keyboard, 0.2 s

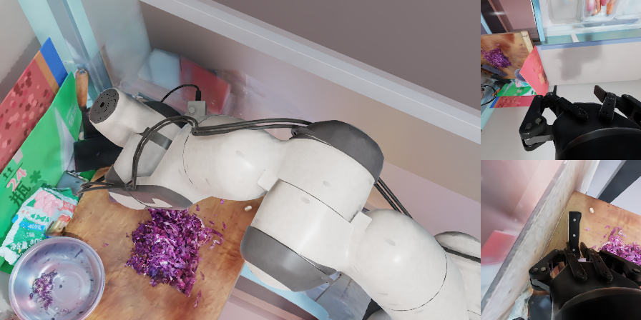R -92 1206 508, 42 91 0, -4 2 -100, 31. L -255 851 -179, -45 87 21, -47 -3 -88, 88. Camera 1250, 0 91 41, 100 0 0

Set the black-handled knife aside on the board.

R> x31
